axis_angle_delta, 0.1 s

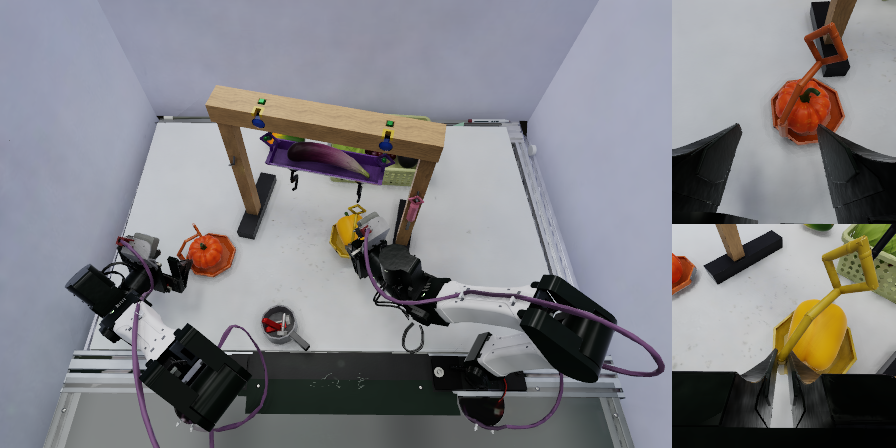R 257 -22 117, 78 57 -25, 59 -81 -2, 11. L 232 386 103, 92 -27 -26, -29 -96 -1, 80. Camera -172 21 944, 51 -1 -86, 0 -100 1

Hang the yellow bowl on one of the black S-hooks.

right position: 1.5 0.6 0.9; rotation: 0.60 -0.51 -0.61 2.1; gripper: 0.0
left position: 0.0 0.0 0.0; rotation: 0.79 -0.56 -0.25 0.1; gripper: 7.9
